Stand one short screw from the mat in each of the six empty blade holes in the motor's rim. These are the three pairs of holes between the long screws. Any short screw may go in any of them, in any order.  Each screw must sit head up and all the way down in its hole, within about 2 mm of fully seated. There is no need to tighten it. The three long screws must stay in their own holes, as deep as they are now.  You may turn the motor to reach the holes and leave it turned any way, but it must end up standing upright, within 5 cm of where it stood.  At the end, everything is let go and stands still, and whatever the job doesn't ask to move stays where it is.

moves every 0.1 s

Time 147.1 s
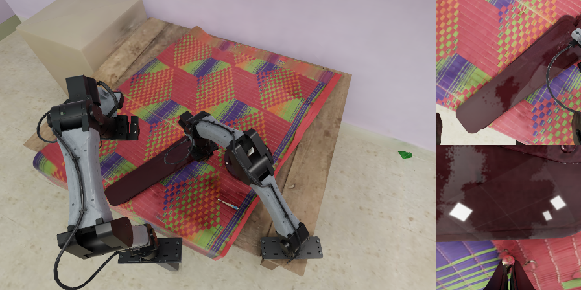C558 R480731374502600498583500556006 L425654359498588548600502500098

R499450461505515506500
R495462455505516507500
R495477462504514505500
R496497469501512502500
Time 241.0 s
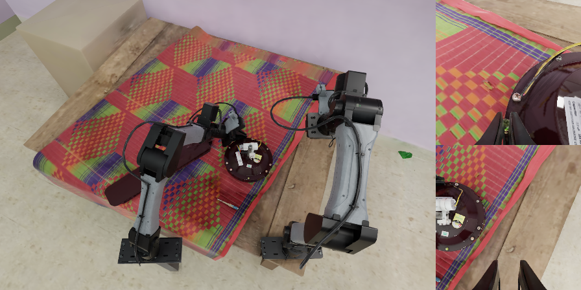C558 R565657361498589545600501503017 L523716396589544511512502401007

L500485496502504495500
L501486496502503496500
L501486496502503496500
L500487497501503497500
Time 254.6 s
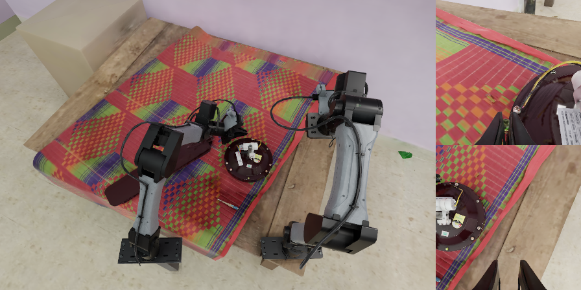C558 R565657361498589545600501503017 L524711396592538510509506401007

L501500499501501500500
L501501498
L500505498500501500500
L500508497
L500511496499501501500
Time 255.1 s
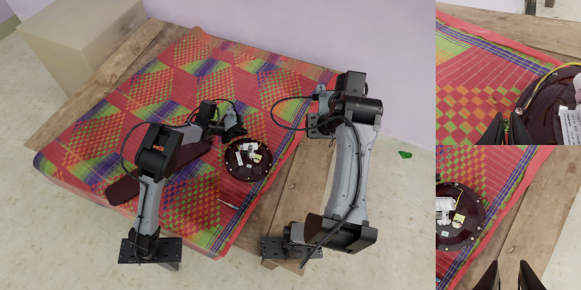C558 R565657361498589545600501503017 L524711396592537511509507401007

L499515495497501501500
L499517494497501502500
L499516494497501501500
L499512494
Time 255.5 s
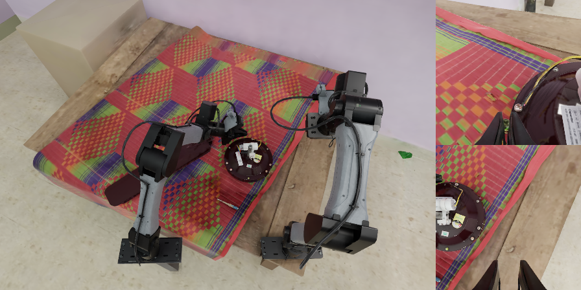C558 R565657361498589545600501503017 L524713396592538511509506401007

L499511494
L498510493497501501500
L498510494497501501500
L498510494
L498510494
L499511493497501501500
L498510494
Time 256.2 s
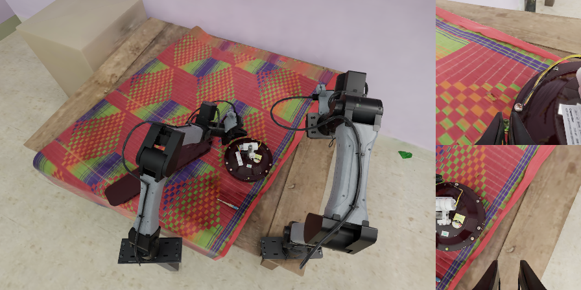C558 R565657361498589545600501503017 L524713396592538511509506401007

L499509494
L499508495
L499507495
L499507495
L499507495
L499507495
L499507495
L499506495
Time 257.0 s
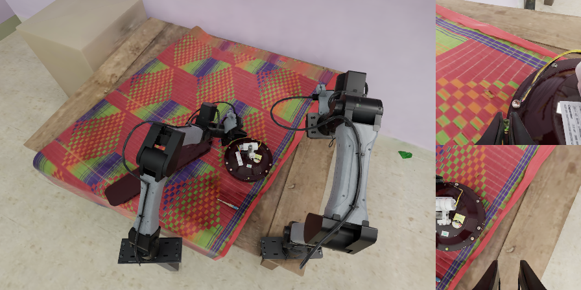C558 R565657361498589545600501503017 L523715396592538510509505401007

L500504496
L500502497
L500501498
L500500498
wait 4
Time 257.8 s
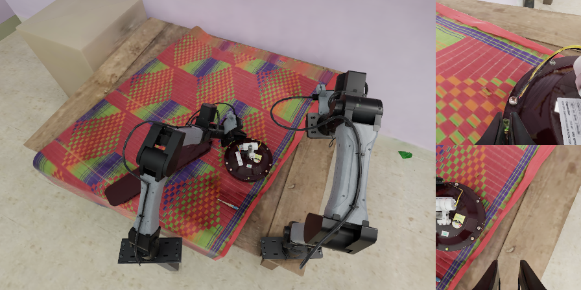C558 R565657361498589545600501503017 L523715395592539509509504400007

L500501498
L500503497
L500503498
L501503499
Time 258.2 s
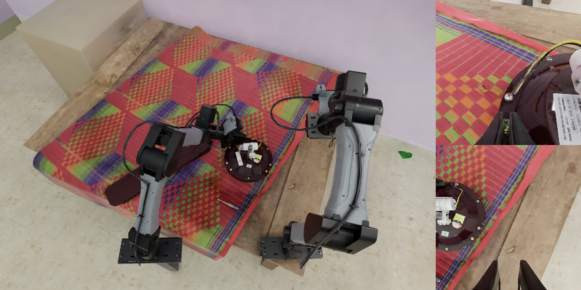C558 R565657361498589545600501503017 L523716394592539509508503400007

hold
hold
hold
hold
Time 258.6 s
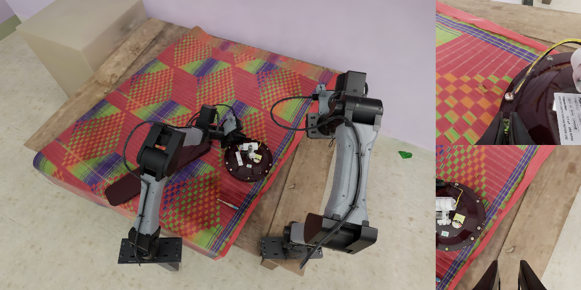C558 R565657361498589545600501503017 L523717394592539509508503400007

hold
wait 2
L500481501504500499500
L501463503508500497500
L502459505508500497500
